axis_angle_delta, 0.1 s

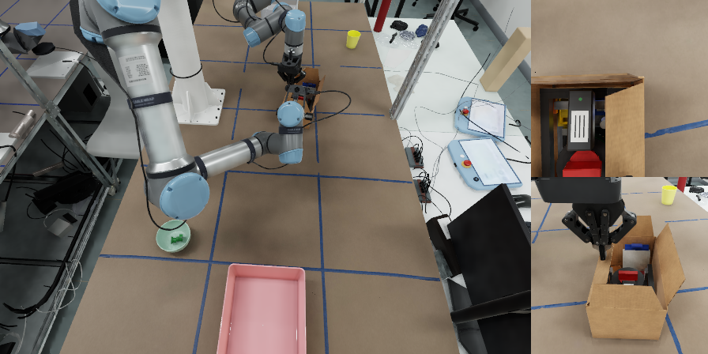R 481 -243 204, 12 73 -67, 99 -17 0, 45. L 461 -10 158, 1 0 -100, -98 21 -1, 0. Camera 413 -1115 1010, -4 57 -82, 100 6 0

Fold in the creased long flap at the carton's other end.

right position: 0.0 0.0 0.0; gripper: 4.4
left position: 2.5 -0.6 -2.8; rotation: -0.97 -0.25 -0.03 0.3
